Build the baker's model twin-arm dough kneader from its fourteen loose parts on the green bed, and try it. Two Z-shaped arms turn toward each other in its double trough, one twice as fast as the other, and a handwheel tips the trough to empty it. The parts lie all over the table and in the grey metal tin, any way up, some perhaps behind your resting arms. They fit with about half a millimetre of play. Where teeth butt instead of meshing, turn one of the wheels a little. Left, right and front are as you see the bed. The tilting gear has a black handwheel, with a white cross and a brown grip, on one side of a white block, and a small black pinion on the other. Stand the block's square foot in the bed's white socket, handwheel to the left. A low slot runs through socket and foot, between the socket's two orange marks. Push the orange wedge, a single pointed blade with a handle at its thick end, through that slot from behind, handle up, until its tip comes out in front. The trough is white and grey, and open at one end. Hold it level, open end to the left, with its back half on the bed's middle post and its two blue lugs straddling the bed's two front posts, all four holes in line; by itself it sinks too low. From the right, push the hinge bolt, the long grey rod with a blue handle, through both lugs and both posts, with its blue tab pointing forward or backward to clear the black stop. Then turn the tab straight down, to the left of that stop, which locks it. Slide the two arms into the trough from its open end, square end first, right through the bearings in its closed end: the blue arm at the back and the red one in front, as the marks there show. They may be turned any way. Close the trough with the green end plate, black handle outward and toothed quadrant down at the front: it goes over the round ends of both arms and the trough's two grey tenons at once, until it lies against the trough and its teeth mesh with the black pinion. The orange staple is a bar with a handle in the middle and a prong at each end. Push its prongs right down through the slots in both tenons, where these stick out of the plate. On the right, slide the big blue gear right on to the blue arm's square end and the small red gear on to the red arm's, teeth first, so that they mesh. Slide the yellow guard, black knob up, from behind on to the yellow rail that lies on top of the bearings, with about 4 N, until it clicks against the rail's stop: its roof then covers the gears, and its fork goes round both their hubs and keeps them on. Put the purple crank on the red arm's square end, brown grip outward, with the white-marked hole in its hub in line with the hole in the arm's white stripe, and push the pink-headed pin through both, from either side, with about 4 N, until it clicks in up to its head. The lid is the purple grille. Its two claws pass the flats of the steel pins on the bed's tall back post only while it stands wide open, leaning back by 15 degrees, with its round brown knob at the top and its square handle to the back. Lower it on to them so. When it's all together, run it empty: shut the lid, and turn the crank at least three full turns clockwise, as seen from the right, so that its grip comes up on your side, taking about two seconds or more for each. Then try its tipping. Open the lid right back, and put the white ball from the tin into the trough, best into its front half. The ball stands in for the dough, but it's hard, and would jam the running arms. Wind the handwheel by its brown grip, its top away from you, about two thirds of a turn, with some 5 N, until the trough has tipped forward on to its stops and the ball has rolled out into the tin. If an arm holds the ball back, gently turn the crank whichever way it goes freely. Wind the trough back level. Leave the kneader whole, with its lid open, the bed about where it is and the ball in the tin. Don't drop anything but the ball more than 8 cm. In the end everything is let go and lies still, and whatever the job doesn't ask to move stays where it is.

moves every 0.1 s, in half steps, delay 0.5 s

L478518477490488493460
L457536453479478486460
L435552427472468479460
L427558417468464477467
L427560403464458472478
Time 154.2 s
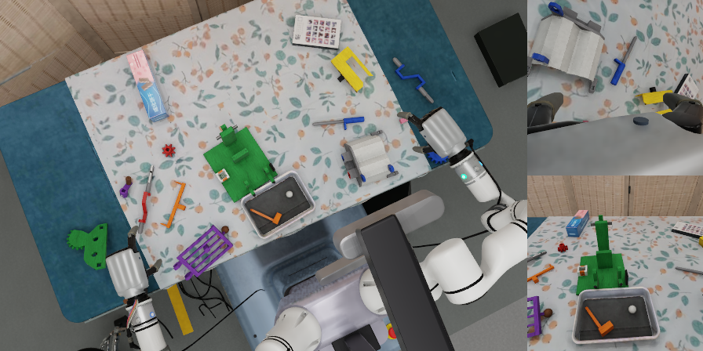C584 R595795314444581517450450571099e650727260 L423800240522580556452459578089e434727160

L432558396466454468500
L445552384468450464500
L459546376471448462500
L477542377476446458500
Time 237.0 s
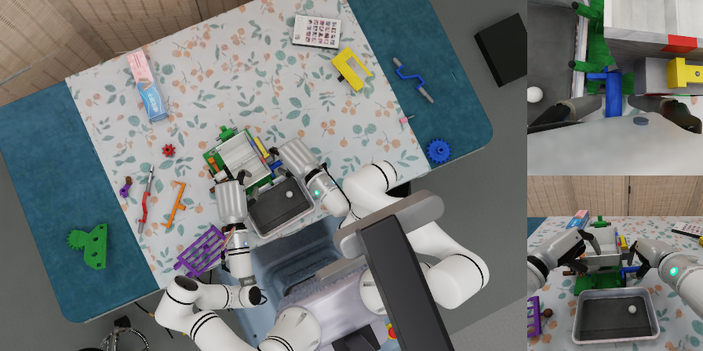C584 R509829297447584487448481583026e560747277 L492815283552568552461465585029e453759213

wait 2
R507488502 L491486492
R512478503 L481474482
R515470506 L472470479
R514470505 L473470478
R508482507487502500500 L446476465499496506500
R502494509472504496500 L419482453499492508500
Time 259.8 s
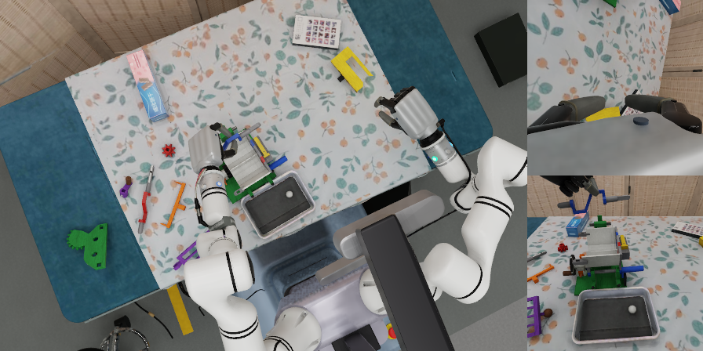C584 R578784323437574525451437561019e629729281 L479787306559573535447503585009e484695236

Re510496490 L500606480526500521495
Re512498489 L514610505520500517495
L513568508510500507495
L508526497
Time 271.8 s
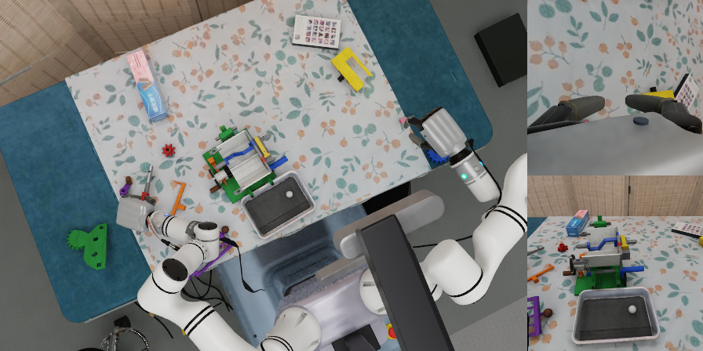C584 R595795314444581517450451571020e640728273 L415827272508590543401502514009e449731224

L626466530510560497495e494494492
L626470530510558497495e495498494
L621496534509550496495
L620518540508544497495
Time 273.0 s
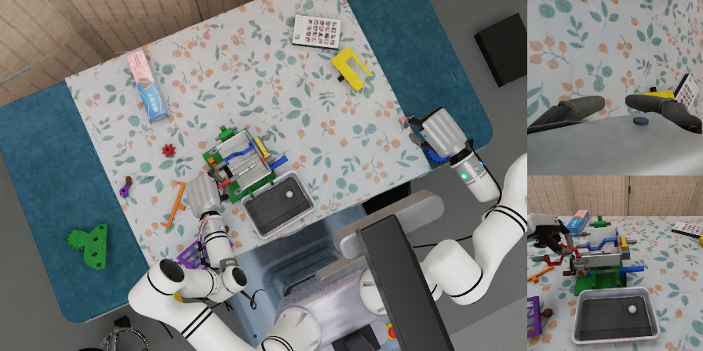C584 R595795314444581517450451571020e640728273 L476816282548583528448501585009e450726226

L500498503
hold
hold
hold
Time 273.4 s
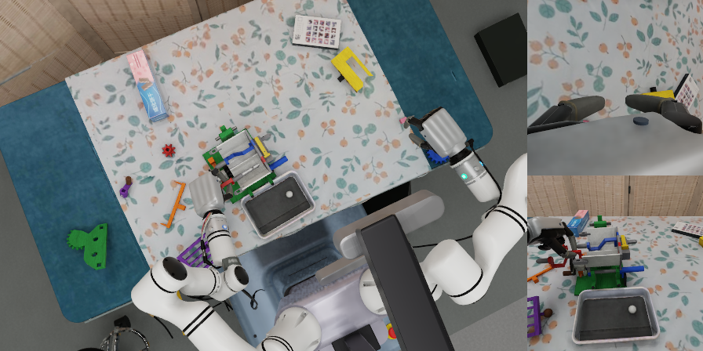C584 R595795314444581517450451571020e640728273 L475815283547583529447500585009e451728227

hold
L506496505504500499495
L513494510509500498495
L510496507506500498495
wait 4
L500502500
L503502500502500499495
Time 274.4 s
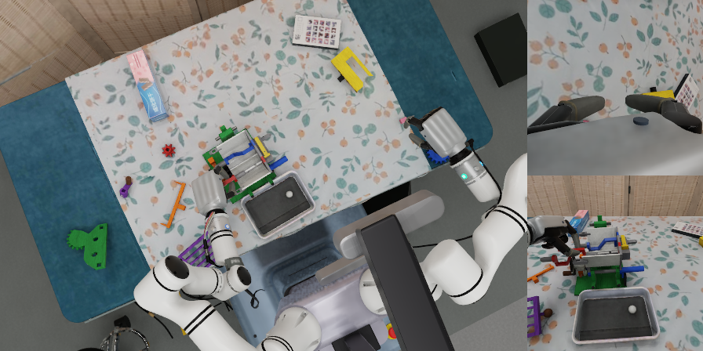C584 R595795314444581517450451571020e640728273 L477815284548582532447498585009e451730227

L506502501
L507502502
L506500505
L509500506
L509500506
L509500506
L510498507
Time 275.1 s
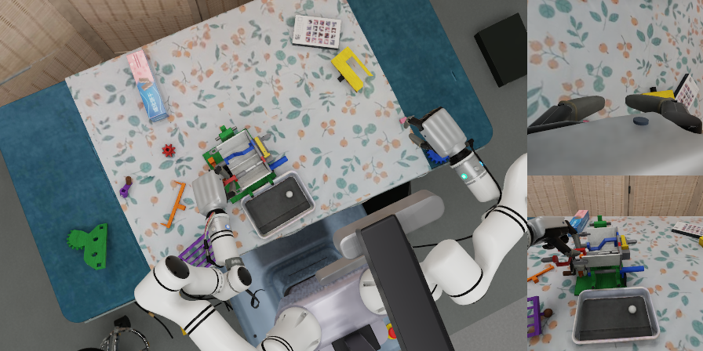C584 R595795314444581517450451571020e640728273 L477815284548581532447498585009e451731227

L510498507
L514496509
L517496510
L517496510
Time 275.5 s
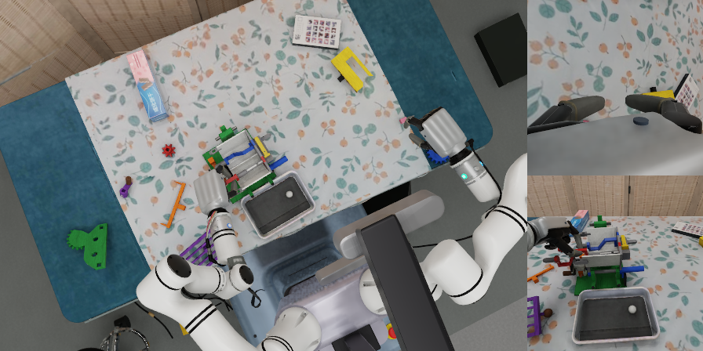C584 R595795314444581517450451571020e640728273 L479815285548582532447498585009e452731228

L517496510
L517496510
L516498511
L516498511
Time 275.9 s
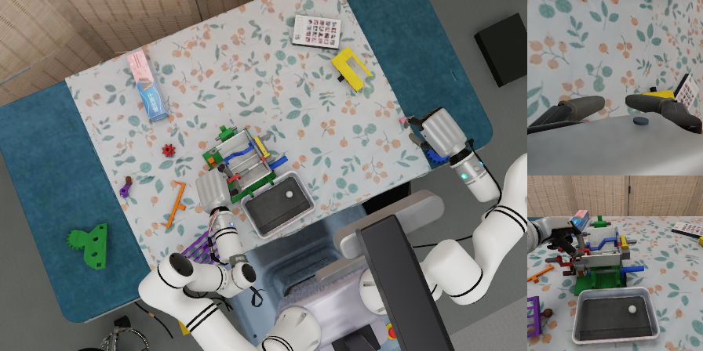C584 R595795314444581517450451571020e640728273 L480815286548582532447498585009e453731229

L517498510
L517498510
L514498509
L514498509
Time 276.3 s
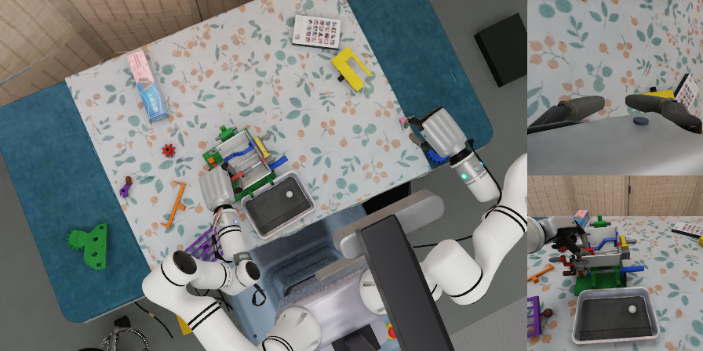C584 R595795314444581517450451571020e640728273 L482815288548582532447498585009e455732230

L514498509
L516498508
L516498508
L514498509
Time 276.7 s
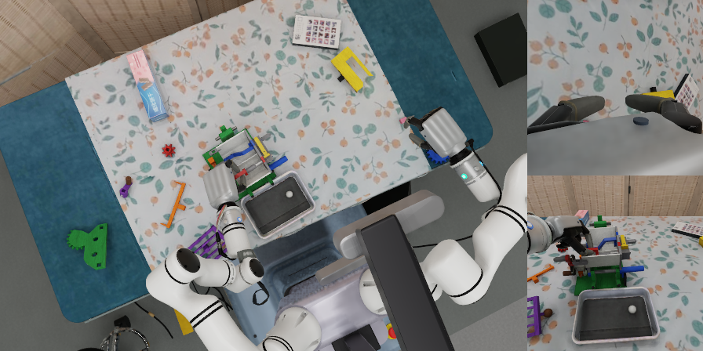C584 R595795314444581517450451571020e640728273 L485815289548582532447498585009e457732231

L513498508
L510498507
L509498506
L511498504
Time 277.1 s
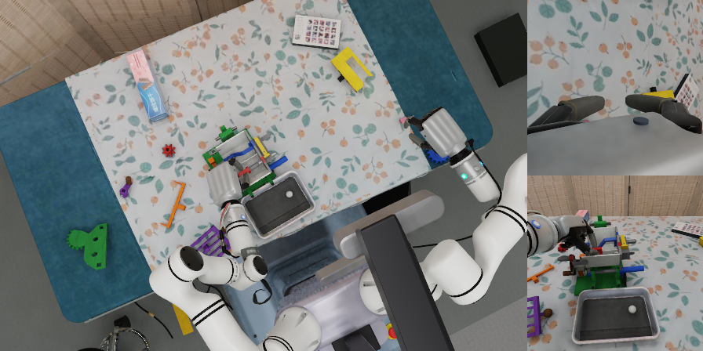C584 R595795314444581517450451571020e640728273 L487815291548582532447498585009e458733232

L512498506
L510498507
L513498508
L516500508
